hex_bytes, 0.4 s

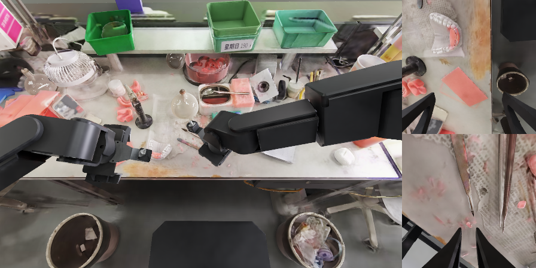R 41 515 218, 0 100 1, 62 0 78, 18. L -214 431 186, 1 97 25, -13 25 -96, 85. Base. Camera 538, -1 86 51, 100 2 0

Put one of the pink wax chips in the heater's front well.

80E80C8187F88067FCCF5800800800800800800246800800800
